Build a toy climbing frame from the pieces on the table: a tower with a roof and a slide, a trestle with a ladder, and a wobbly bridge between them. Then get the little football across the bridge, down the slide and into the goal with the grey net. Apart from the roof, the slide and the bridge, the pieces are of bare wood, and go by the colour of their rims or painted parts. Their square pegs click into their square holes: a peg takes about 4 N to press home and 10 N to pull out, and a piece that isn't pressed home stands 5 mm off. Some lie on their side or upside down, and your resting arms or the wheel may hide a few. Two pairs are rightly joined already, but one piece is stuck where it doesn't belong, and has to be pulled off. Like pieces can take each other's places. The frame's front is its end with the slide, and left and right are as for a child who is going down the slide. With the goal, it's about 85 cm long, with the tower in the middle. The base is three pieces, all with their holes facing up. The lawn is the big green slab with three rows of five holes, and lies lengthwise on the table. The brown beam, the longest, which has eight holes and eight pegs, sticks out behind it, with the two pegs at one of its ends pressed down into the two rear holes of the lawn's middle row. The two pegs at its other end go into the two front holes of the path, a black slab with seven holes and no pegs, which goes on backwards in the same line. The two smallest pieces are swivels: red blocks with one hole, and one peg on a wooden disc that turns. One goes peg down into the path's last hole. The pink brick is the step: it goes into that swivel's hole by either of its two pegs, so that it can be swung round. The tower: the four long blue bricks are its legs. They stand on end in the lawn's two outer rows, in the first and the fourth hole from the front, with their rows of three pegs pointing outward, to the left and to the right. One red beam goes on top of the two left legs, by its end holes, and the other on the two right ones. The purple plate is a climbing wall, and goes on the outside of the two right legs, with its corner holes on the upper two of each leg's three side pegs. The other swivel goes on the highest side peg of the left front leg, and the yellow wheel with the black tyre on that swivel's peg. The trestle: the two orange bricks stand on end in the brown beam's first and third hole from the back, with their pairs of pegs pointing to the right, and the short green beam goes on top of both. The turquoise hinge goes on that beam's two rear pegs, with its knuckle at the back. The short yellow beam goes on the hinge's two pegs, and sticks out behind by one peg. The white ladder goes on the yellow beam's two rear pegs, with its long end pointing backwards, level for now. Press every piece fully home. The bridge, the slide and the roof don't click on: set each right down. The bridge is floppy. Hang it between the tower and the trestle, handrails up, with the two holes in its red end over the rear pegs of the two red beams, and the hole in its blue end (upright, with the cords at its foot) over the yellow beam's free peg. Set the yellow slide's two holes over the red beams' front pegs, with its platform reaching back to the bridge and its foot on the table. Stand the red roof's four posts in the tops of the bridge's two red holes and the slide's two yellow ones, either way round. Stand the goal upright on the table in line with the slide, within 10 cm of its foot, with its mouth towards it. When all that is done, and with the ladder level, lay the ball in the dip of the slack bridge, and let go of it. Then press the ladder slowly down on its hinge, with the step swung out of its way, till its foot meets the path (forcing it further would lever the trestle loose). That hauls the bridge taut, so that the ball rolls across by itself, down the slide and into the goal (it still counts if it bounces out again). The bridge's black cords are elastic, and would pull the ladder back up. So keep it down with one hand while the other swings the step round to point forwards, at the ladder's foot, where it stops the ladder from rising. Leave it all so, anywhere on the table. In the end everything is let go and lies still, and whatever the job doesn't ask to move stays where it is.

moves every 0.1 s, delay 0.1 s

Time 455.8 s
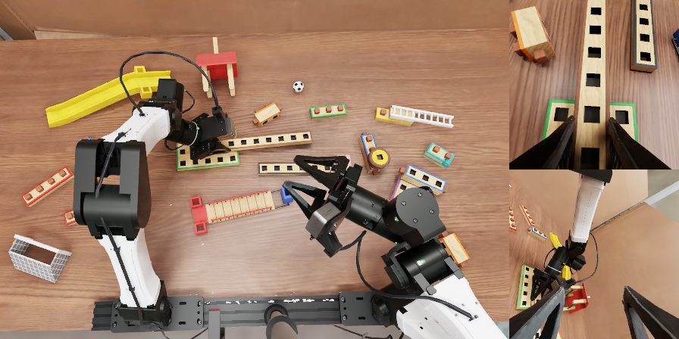C570 R514639301412497547525413543053 L482709344570572506510499401031

L484532490495498513490
L479542484492498517490
L473551478490498521490
L467560473487498524490
L461568466485497527490
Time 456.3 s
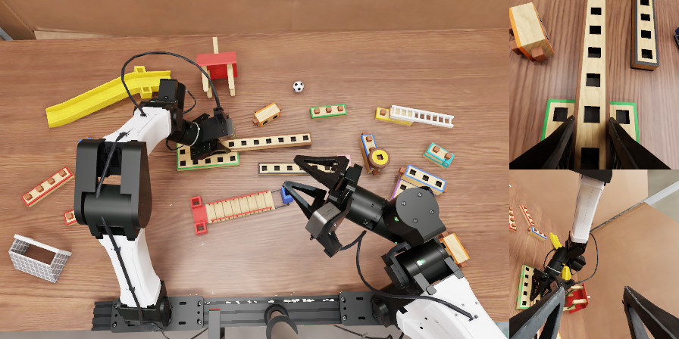C570 R514639301412497547525413543053 L482710344568573506510499400031

L457572464484497530490
L454577460482498532490
L454576460483498532490
L454576461483498532490
L454575461483497532490
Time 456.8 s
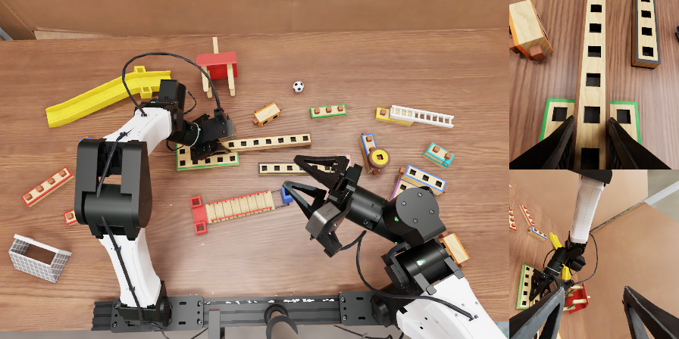C570 R514639301412497547525413543053 L482710344568573506509500400032

L454574461483497531490
L467554474488497523490
L479535488494498514490
L488518496498498507490
L496502501500499500490
L499498500500500498490
L501494500500500496490
L501494500500500496490
L501494501500500497490
L501494501501500497490
L500494502501500497490
L500494501501500497490
L500494501501500497490
L501494501501500497490
L502495500500500497490
L501495500
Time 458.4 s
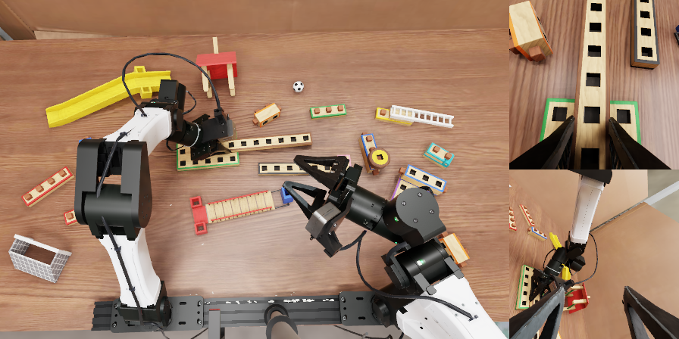C570 R514639301412497547525413543053 L482710344569572506509500400031

L500496501
L499497502
L499498502
L499498502
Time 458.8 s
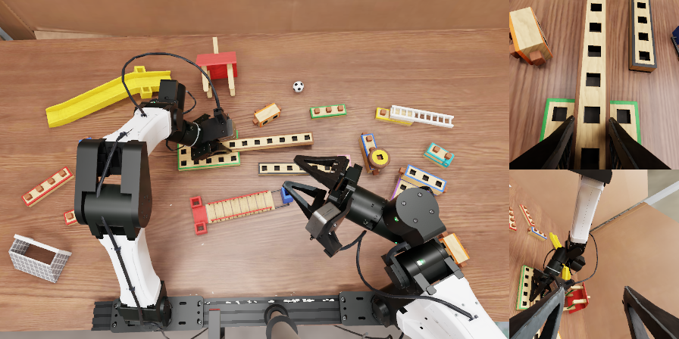C570 R514639301412497547525413543053 L483710343570571506508500400031

L499498502
L499499501
L499499502
L499499501
hold
hold
L499499501
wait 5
L499500501
L499501501
L499502501
L499502501
L499502501
L499502501
L499502501
L500502500
L500503500
L500503500
L500503500500500500523
L500503500500500500523
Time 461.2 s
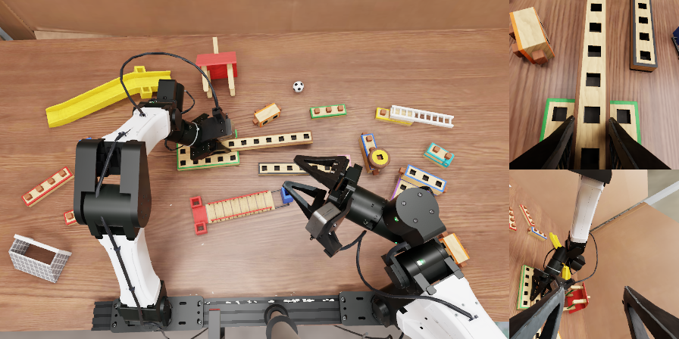C570 R514639301412497547525413543053 L482709344570571506509500400034

L500503500500500500520
L500503499
L500503499
L500503499
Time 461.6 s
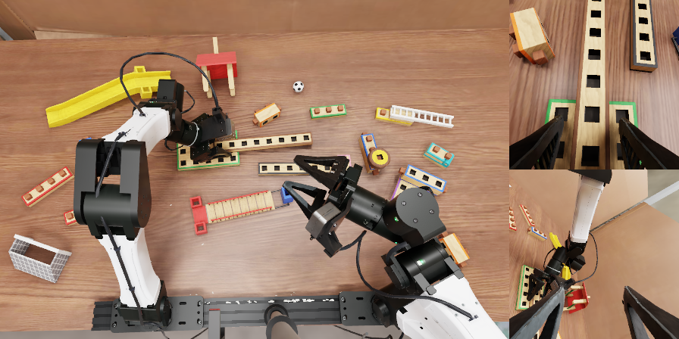C570 R514639301412497547525413543053 L482709344570571506509500400054

L500500499
L500498499500500500500
L497491499
L494484499501500500500
L498475500
L504467501502501501500
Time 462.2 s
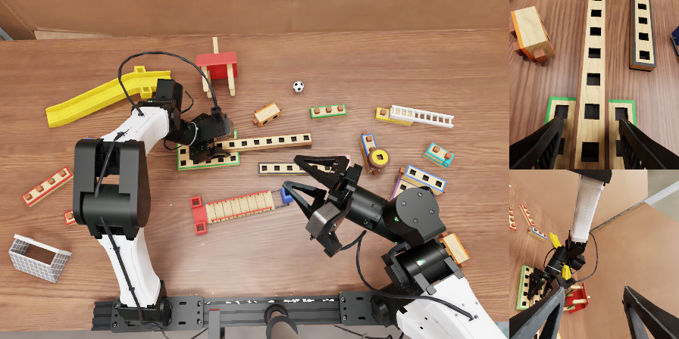C570 R514639301412497547525413543053 L481708343570571506510498401054

L526465504
L545469507502501501500
L563478503
L570484503
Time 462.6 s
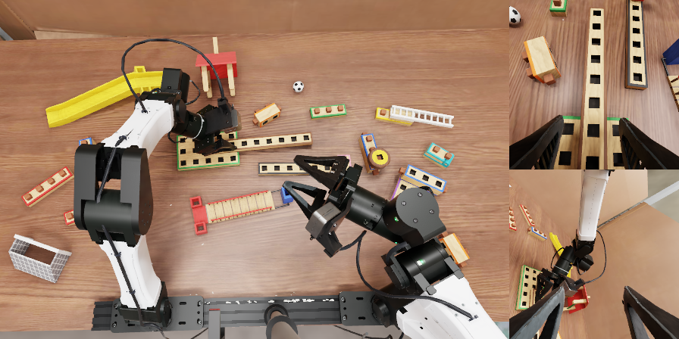C570 R514639301412497547525413543053 L492700345571571505507500400054

L559491502498497502500
L548498502498496502500
L532509501497496502500
L522519501497497503500
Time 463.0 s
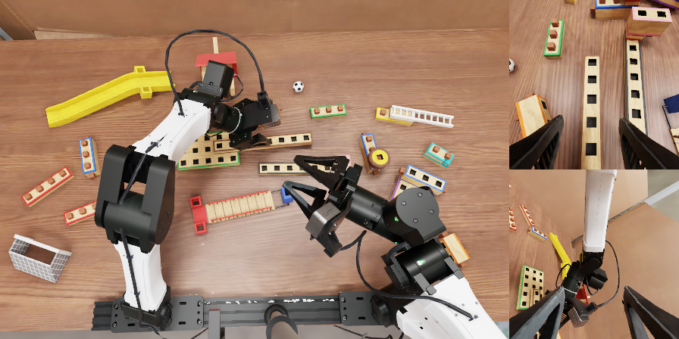C570 R514639301412497547525413543053 L510696346572569507507503400054

L514523500496497503500
L510521499497498503500
L506515498498499503500
L504513496498500503500
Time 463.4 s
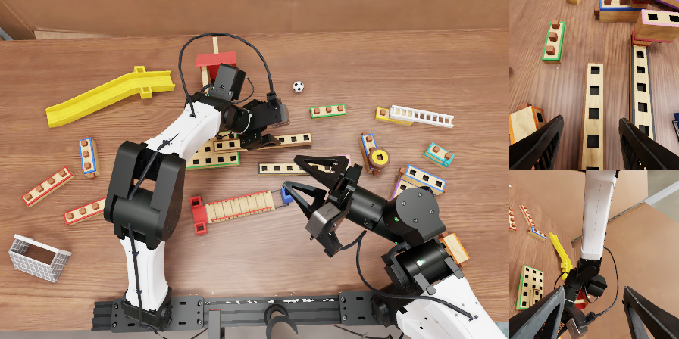C570 R514639301412497547525413543053 L513699348572569507509501400054

L504512495498500503500
L504512495498500503500
L504512495498500503500
L504512495498500503500
L503511496498500503500
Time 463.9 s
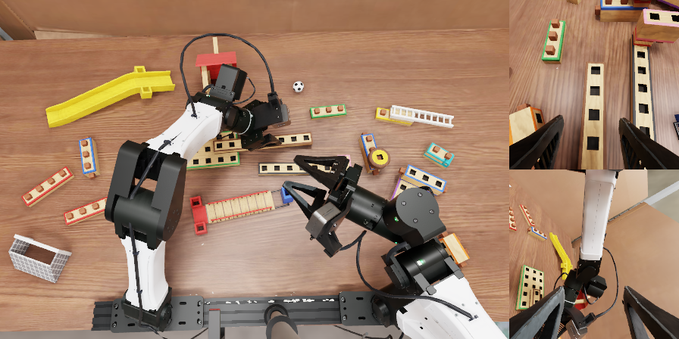C570 R514639301412497547525413543053 L513700347571570507509501400054

L500508497
L499504498
L499502499
L499501498
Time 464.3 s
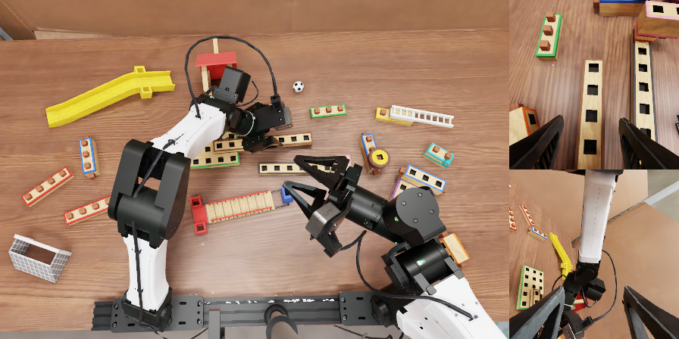C570 R514639301412497547525413543053 L514702347570572507510500400054

L500501498
L500501498
L500501498
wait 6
L501501500
L502503501
L504509501
L507515502
L508520502
L509522501
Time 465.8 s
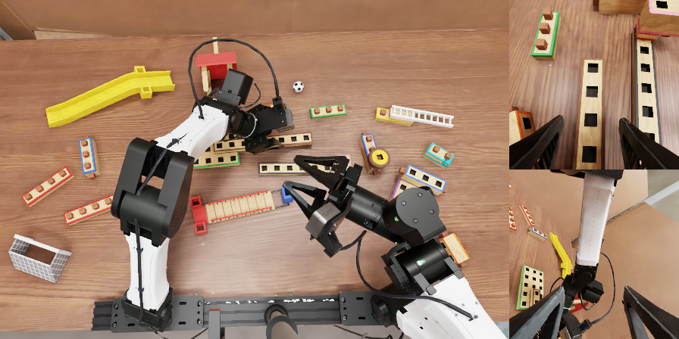C570 R514639301412497547525413543053 L516706347570571506509500400054

L507519501
L506517501
L504511502
L503508502
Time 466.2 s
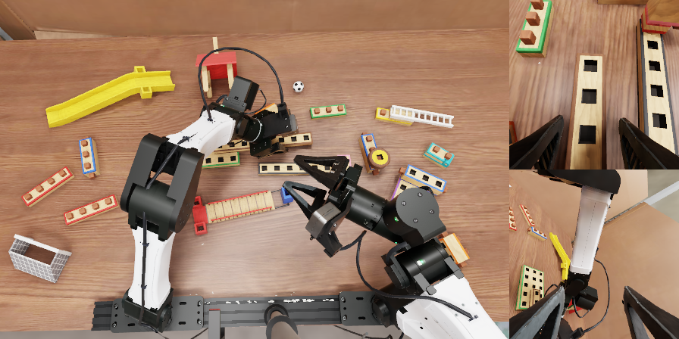C570 R514639301412497547525413543053 L518711347570571506509499400054

L501505502
L501503503
L500502502
L500502502
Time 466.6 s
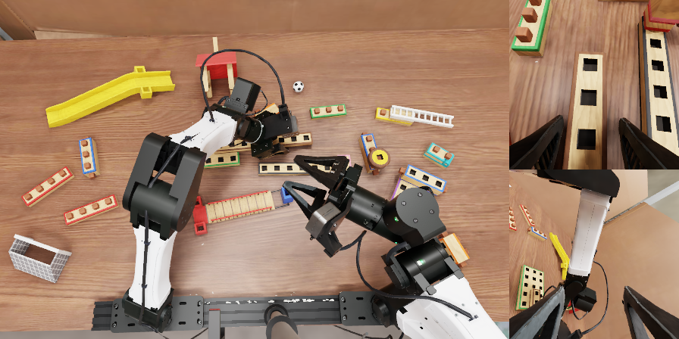C570 R514639301412497547525413543053 L519712347570572506509499400054

L500502502
L500502502
L500502502500500499460
L500502501500500500460
L500500501500500499468
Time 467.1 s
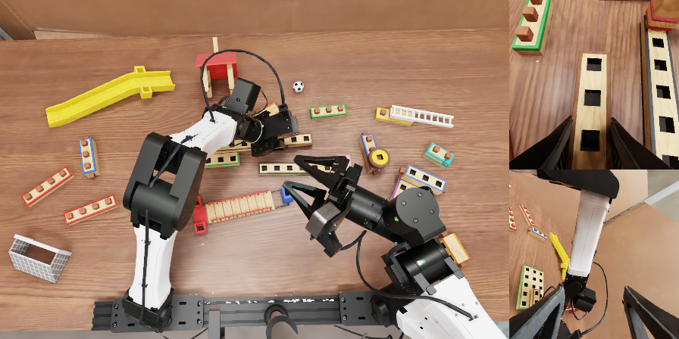C570 R514639301412497547525413543053 L519712347570572506509500400032

L500500501500500499470
L500500500500500500470
L500500500500500500470
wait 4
L500497500
L501495500501500500490
L497486501
L493477502502500499490
L483466495503501499490
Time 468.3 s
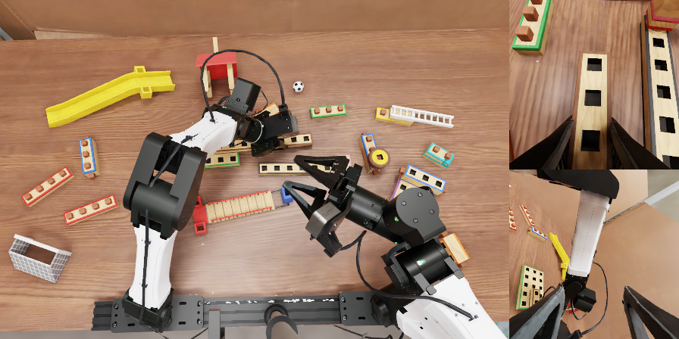C570 R514639301412497547525413543053 L519712347569572506509499400032

L475456487505503499490
L463451478511505497490
L457450476517507495490
L462460476516507495490
